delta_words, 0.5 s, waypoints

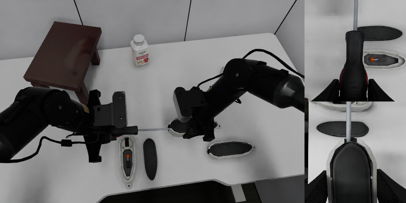R 89 544 254, -41 91 -8, -13 3 99, 50. L -103 518 228, 32 92 21, 9 19 -98, 32. Camera 693, 0 86 52, 100 0 0

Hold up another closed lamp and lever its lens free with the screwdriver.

R left 2 down 5 tipnear 1 tipleft 7 close 14 L right 3 down 12 away 3 tipaway 2 tipright 5 close 14
